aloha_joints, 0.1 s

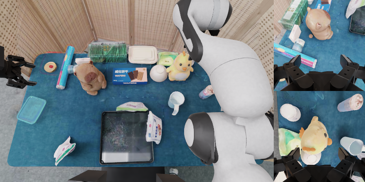R joints 1 48 -2 -55 -1 91 37, 717 -262 228, -20 -4 -98, -97 -12 21, 85. L joints 9 15 28 -110 -42 106 79, 534 465 255, 20 -54 -82, -94 -35 0, 85. Camera 251 -15 873, 35 1 -94, 5 -100 1
[0.151, 0.255, 0.485, -1.921, -0.735, 1.854, 1.382, 1.00, 0.014, 0.831, -0.034, -0.954, -0.014, 1.580, 0.652, 1.00]

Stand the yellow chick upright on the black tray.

[0.151, 0.255, 0.485, -1.921, -0.735, 1.854, 1.382, 1.00, 0.009, 0.840, -0.029, -0.946, 0.001, 1.613, 0.665, 1.00]
